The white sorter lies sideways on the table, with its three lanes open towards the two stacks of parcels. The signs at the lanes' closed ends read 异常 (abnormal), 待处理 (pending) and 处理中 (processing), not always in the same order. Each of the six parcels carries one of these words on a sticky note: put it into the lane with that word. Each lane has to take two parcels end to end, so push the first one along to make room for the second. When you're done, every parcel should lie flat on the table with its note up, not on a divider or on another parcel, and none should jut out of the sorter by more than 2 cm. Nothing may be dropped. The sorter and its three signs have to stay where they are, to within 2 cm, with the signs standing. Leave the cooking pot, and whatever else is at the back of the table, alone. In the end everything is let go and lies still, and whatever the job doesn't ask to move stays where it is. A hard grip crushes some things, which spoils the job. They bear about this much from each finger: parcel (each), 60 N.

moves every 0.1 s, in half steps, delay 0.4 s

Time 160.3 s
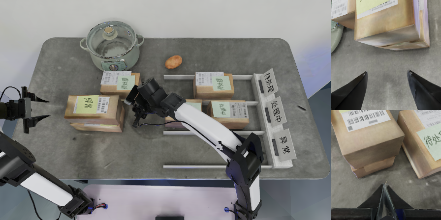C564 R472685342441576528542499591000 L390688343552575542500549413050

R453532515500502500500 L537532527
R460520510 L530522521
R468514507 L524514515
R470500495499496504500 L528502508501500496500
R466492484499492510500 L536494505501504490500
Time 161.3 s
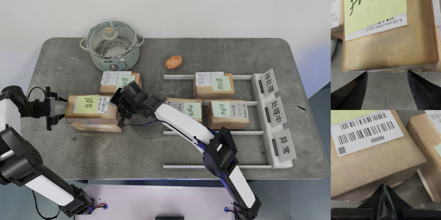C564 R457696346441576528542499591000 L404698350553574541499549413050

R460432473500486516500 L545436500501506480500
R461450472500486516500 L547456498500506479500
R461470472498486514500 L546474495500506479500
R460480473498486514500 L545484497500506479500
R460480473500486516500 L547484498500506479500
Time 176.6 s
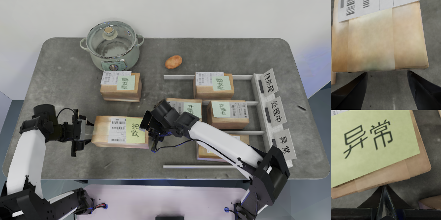C564 R491695319452586517531498595000 L437695319553580528496535406050

R487516497505484531500 L575530502506506478500
R474510496505484531500 L564524505506508478500
R463502494504484530500 L552516508507508480500
R457500495504484530500 L544510507509510481500
R454494492502484528500 L539502504509510481500
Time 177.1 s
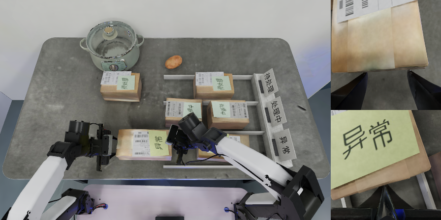C564 R511705311453587515530500595000 L457705310553581526498532405050

R453488491501484527500 L537498503509510481500
R453476491502486525500 L534486503507512480500
R454472492502486525500 L537476503507512480500
R455472490502486525500 L538474501507512480500
R455470490500486524500 L538474501507512480500
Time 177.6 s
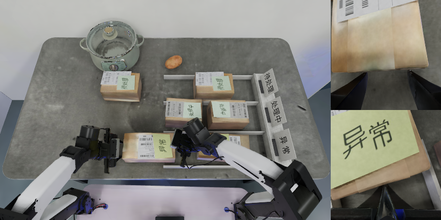C564 R514714311452586516530499596000 L460715310552581526499531405050

R455470490500486524500 L537474503507512480500
R455470490500486524500 L537472503507512480500
R455470490500486524500 L538472501507512480500
R455470490500486524500 L538472501507512480500
R470478492500490516500 L523478504508508488500
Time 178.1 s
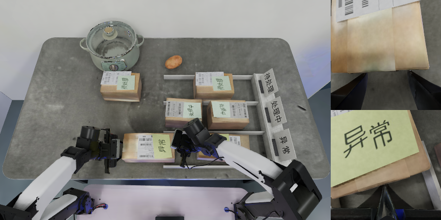C564 R514714311451586516529499596000 L460716310552581527499531405050

R484484497501494508500 L509484508507504495500
R500482497500496506500 L505488510507502498500
R514480496500498503500 L499492510506500500500
R515464497 L499492510
R514452496 L501492508
R512448495 L523492510506500500500
R512448492 L543490508507502498500
R508462491 L560488513507498498500
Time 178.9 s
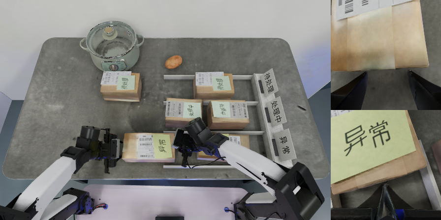C564 R515712311451585516529498596000 L460716310551582527500531405050

R504476493 L568488516507496498500
R502490494 L579488518505494497500
R501494496 L585486518507494495500
R501494496 L591484518507494495500
R501494496 L591484518507494495500
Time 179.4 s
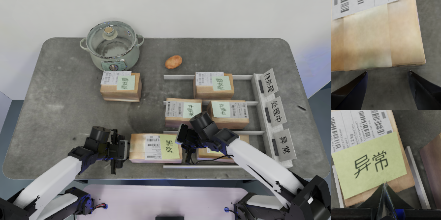C564 R517701312450585517529498596000 L468716309551582525496532405050

R500496497 L588486518508494494500
L583486514507494492500
L573482516507494492500
L563482515507496492500
L539482516507496492500
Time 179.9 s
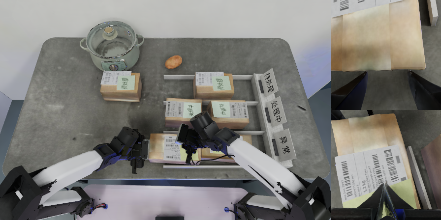C564 R517700311450585516528499596000 L488717309549584525496531405050

L522482514507496492500
L512484513507498492500
L512484513507498492500
L512484513507498492500
L512484513507498492500
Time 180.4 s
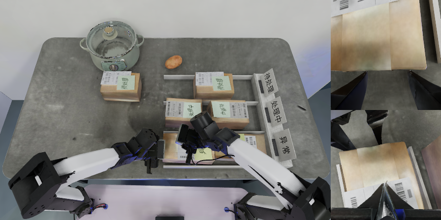C564 R517700311450585515528499596000 L499717310549583526497531405050

L509488511504498495500
L505492507
L502494504
L500498503
hold
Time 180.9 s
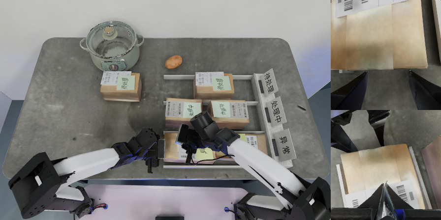C564 R517700311450585515528499596000 L500716311550582527498533406050

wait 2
R494498513502504501500 L484482500
R486494528500508503500 L466464500
R478492547502514504500 L438456526500504500500
R473492559505518504500 L416464549499510502500
R468490573506524505500 L400476567500512500500
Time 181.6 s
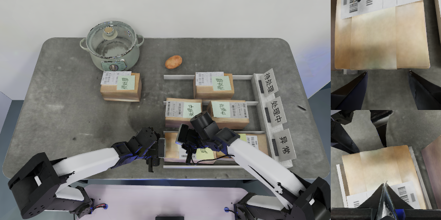C564 R517700311449585516528499596000 L501714312551581529499534406050

R465488583506528505500 L397486570500514497500
R462488586505530507500 L396490571500514497500
R462490589505530507500 L397490573501516496500
R462496589508530507500 L399492571502516494500
R462502589508530507500 L400494570504516493500
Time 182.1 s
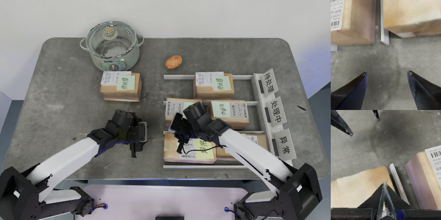C564 R510698323449583523538499592000 L483704325554579531501535407050

R462506589506530505500 L400494570504514493500
R462506589505530507500 L400492570505512491500
R462508586506530508500 L401496568504512490500
R462510586506530508500 L401498568502512489500
R462510584508528507500 L403506567502512489500
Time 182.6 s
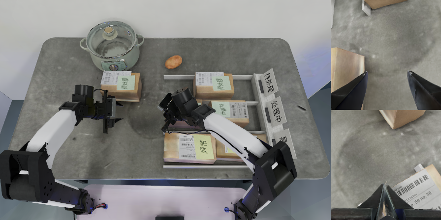C564 R501697344451579537558497581000 L456701348559575531499539408050

R465510581508528507500 L403512567503510487500
R471510567506524505500 L415518559503510487500
R477510557505522507500 L426522549500508487500
R485508542505518504500 L453520530499506489500
R488508532503514503500 L473518513498504490500
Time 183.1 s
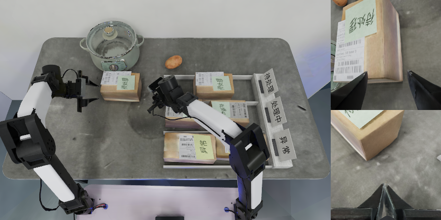C564 R491699364456574551574498567000 L429699371564569534497546411050

R493506518502508501500 L494510500495504493500
R498508506 L505506491494504495500
R500508503 L509506487494502495500
R500508503 L509508489494502495500
R500508503 L509506489494502495500
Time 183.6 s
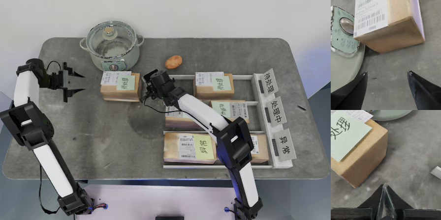C564 R486700375459571558581499558000 L413703383568564535497551414050

R500508503 L508504491494502495500
R502506501 L507506492495502496500
R500502500 L504506495
L503502497
hold
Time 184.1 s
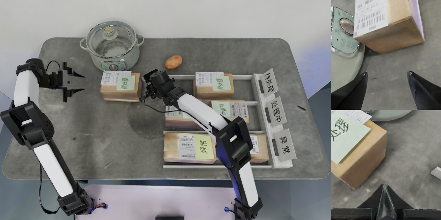C564 R486700375460571558582500557000 L413703382569563534497550413050

hold
hold
hold
R492512506 L513510503
R484520513 L523518507
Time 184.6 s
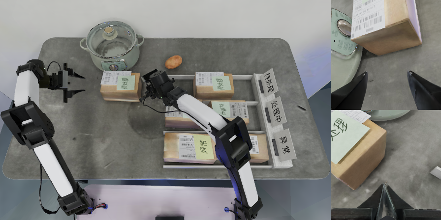C564 R486700376460571559582499557000 L413703382570563533497549413050

R473530522 L541524514
R465534528 L550526519
R461534527 L551524520
R461530524 L545522521
R467518517 L532514518
R475512510 L525508514
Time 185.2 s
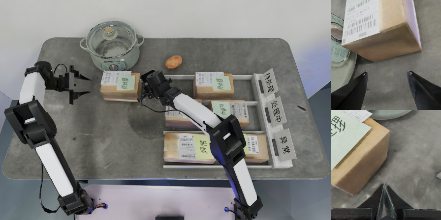C564 R482705379460571559582499557000 L420708382571563531496548412050

R466500494499496504500 L529492506503500497500
R450492478499488510500 L537482500501506490500
R440484469498482514500 L545476497500508484500
R428478461498476517500 L553472493500510482500
R429462463498476517500 L552456495503510481500
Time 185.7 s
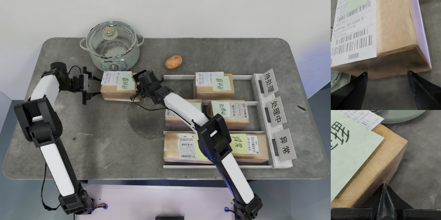C564 R475711383461570559583499556000 L430713385571563532496548413050

R428444464500476518500 L552440495504510480500
R429432465500476518500 L551426496504510480500
R431430464500476518500 L551420496503510481500
R432446460498476517500 L551438494501510480500
R432464460498476517500 L552458492501510480500
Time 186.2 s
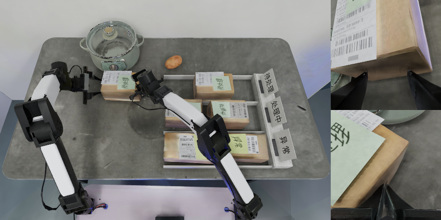C564 R474710384462571560583499555000 L431712385571563531496548412050

R432476460498476517500 L552470492501510480500
R432476460498476517500 L552470492501510480500
R432476460498476517500 L553468493501510480500
R432474460498476517500 L552468495501510480500
R432476460498476517500 L551468494503510481500
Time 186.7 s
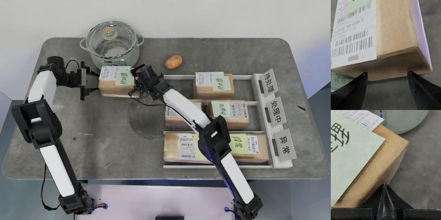C564 R474703384461570560583499555000 L430705385571563532496549413050

R432476460498476517500 L552468495503510481500
R432476460498476517500 L552470495503510481500
R449464461498476517500 L573456492503510481500
R465452461498474517500 L594444489503510481500
R493432468500472518500 L623424493504510480500
R512424468499470520500 L640414491503512481500
R528428471499468520500 L657418490503512481500
R533438471499466520500 L664426488503512484500
R526482473499468520500 L656472487503512484500
R514516472500468521500 L645510485503514484500
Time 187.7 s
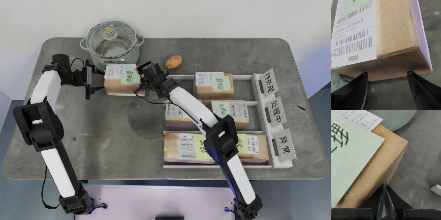C564 R483698384463570560584498554000 L440699385571562533497549413050

R488536471501468520500 L620530487503514484500
R474532472503470521500 L604528490504514483500
R454520474504470522500 L584520491507514482500
R446514474504470522500 L576516489507516482500
R433508474503470521500 L564508490506514484500
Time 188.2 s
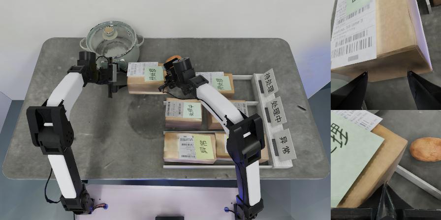C564 R507698385462572558583499556000 L464699384570563532498547412050

R429510473500470521500 L557506489505514485500
R426504470500470521500 L553500488505514485500
R427500468500470521500 L553496485505516485500
R427490468499470520500 L553484485503516484500
R427488468496470520500 L554480483503516484500
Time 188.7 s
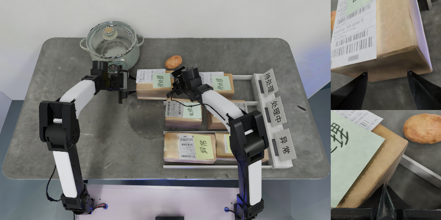C564 R514709385462571559583498556000 L470711384570563533499548412050

R428490467496472520500 L554480483503516484500
R427490466496472520500 L553480482502516486500
R427488466497470519500 L553480482502516486500
R428488464497470519500 L553480482502516486500
R427488466497472519500 L553480482502516486500
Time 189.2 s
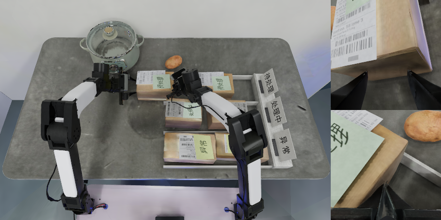C564 R514711386461570560583498556000 L470713385570563534499548412050

R427488466496472520500 L553480482502516486500
R452490477497480513500 L533486489502510491500
R476492488498488506500 L514492499501504498500
R495490490497492503500 L507494501500500500500
R514486493496496502500 L500498503502498501500
R515464495 L502498504
R513446498 L500496506
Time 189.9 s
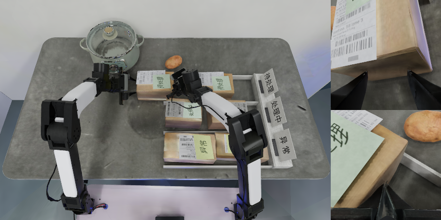C564 R514711386461570560583498556000 L470713385570563534499548412050

R514436499 L522494506
R520438499 L543492505
R524456497 L565492504
R522470496 L574492506
R524486497 L579492510
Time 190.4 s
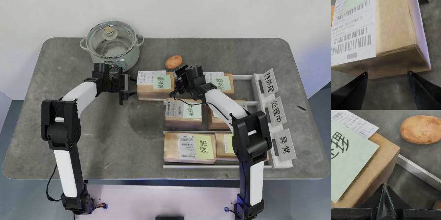C564 R516705385460571558582499557000 L470714385569564534499548412050

R524492497 L580492511
R524494497 L577490511
R522496496 L575490512
R518496497 L562490511
R515496497 L555490510
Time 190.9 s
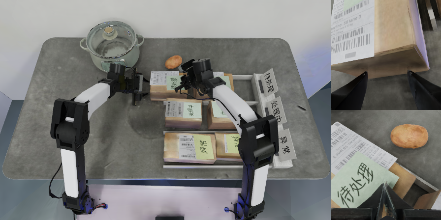C564 R522697385460571558582499557000 L487714384569564533497547412050

R508494497 L532490509
R504494498 L512490510
R498494499 L501490511
R498494499 L501490511
R498494499 L501490511
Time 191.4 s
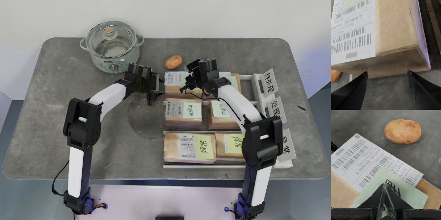C564 R527698385460571558582499557000 L502714384569565533498547412050

R498494499 L501490511
R501496498 L499492510
R501496498 L500494506
L502496504
hold
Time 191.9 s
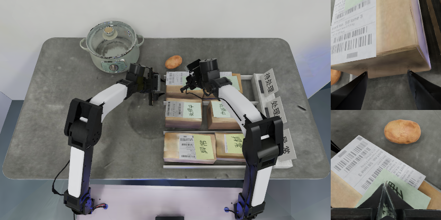C564 R527697385460571558582499558000 L503714384569564533498548412050

hold
hold
hold
R504490490500500500540 L482480500500502500537
R509480481500500500540 L465458501500500500537
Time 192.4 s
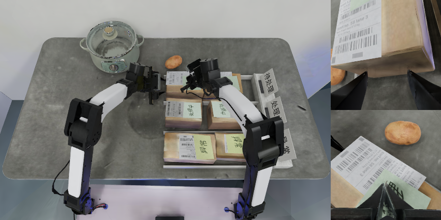C564 R527697385459571558581500558000 L503713385569564535499549413050

R512462471502500501540 L437424485499502502523
R514456462500500500540 L421400469500504503505
R513456461500500500540 L417398452
R514462462500500500526 L422408440497502500500
R512474471498500499510 L442436447
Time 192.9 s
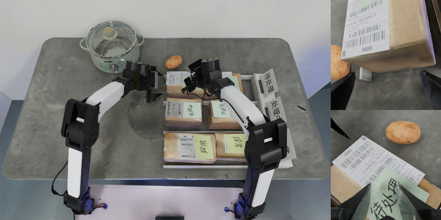C564 R528694382459571558581500558038 L499708385569563535500549413083

R507480480 L459454462
R504492490 L478484476
R503498497 L491500487
L498504490
L498504493
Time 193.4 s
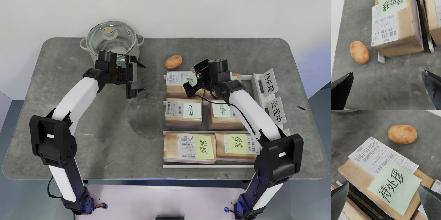C564 R531684374459570558581499558086 L482684377569562537500550413086

L498504493
L498502493
L500502494
L500500497
L498498499
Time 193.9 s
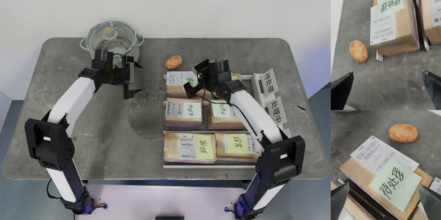C564 R531683373459571558581499558086 L480683376569563535500549413086

hold
hold
hold
hold
hold
hold
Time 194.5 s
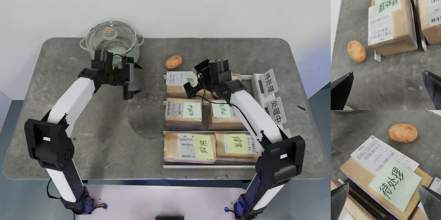C564 R531683373459571558581499558086 L480683375569564535499548413086

hold
hold
hold
hold
hold
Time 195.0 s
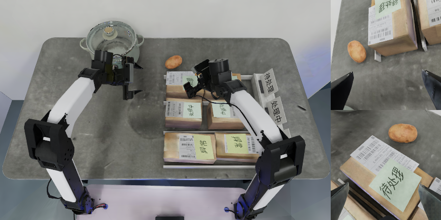C564 R531683373459571558581499558086 L480683375569563535499549413086

hold
hold
hold
hold
hold
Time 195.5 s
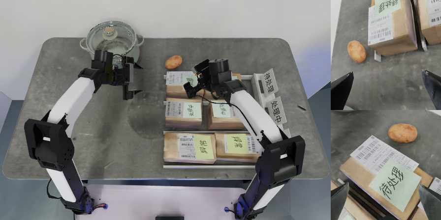C564 R531683373459571558581499558086 L480683375569563535499548413086

done
